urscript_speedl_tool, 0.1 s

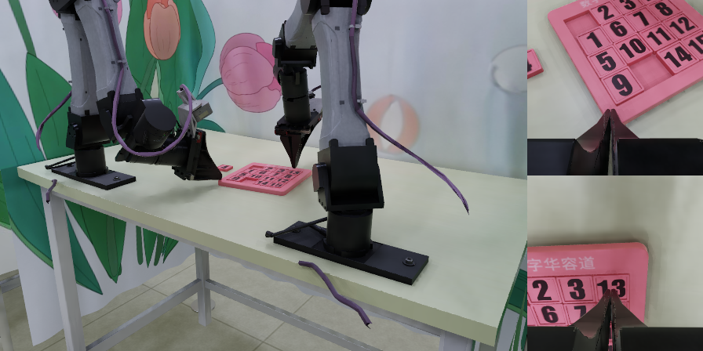R 71 260 934, 14 97 21, 88 -2 -48, 0. L -98 268 869, 80 24 54, 56 2 -83, 0. Camera 295, 0 30 95, 100 0 0

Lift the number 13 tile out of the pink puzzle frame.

speedl(in_tool([-0.034, -0.001, 0.100, -0.03, -0.09, 0.01]), a=5) # right
rq_move(255) # right
speedl(in_tool([0.000, 0.000, 0.000, 0.00, 0.00, 0.00]), a=5) # left
rq_move(255) # left
